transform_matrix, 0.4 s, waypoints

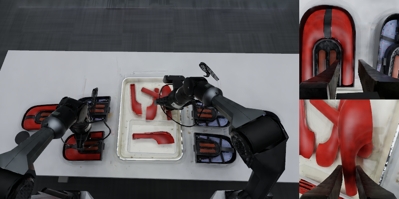R 347 -66 62, 8 31 -95, 16 -94 -29, 22. L 236 248 90, 0 11 -99, 100 3 0, 31. Camera 1 -2 856, 43 1 -90, 0 -100 -2
right matrix: 0.984 0.158 0.085 0.347 0.124 -0.942 0.310 -0.066 0.129 -0.295 -0.947 0.062; gripper: 0.022
left matrix: -0.026 1.000 0.000 0.236 0.993 0.026 0.113 0.248 0.113 0.003 -0.994 0.090; gripper: 0.031

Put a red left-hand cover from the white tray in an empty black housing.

right matrix: 0.980 0.151 0.133 0.356 0.102 -0.941 0.322 -0.066 0.174 -0.302 -0.937 0.072; gripper: 0.000
left matrix: -0.021 1.000 -0.008 0.236 0.994 0.022 0.110 0.247 0.110 -0.005 -0.994 0.092; gripper: 0.032
